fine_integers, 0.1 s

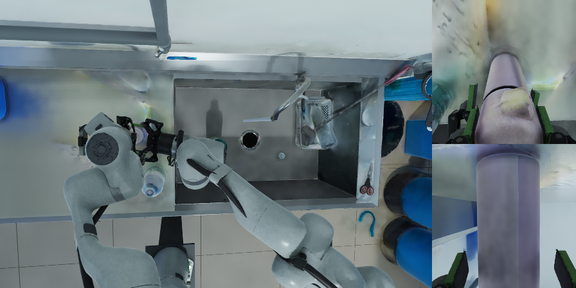R 528 433 440, 16 91 -38, -99 17 -1, 88. L 531 438 521, 0 1 -100, 100 1 0, 61. Camera 598 285 1506, -9 -14 -99, 0 -99 14
52785,43279,43970,-13396,15799,8956,8760,53137,43771,52125,-22118,-22239,-118,6051

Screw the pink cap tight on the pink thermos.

53057,43853,43861,-13290,15862,8958,8759,52639,43652,51480,-22243,-22239,-77,2059
